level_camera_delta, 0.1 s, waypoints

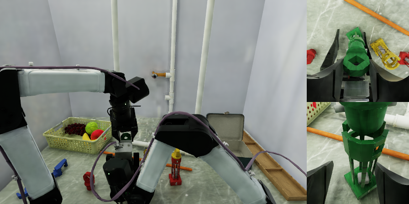R -115 478 562, -8 5 100, 100 1 8, 64. L -102 347 545, -4 87 49, 98 -7 19, 38. Camera 520, 0 35 94, 100 0 0

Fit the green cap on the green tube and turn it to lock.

R500500500500501500500 L501501499500500499462
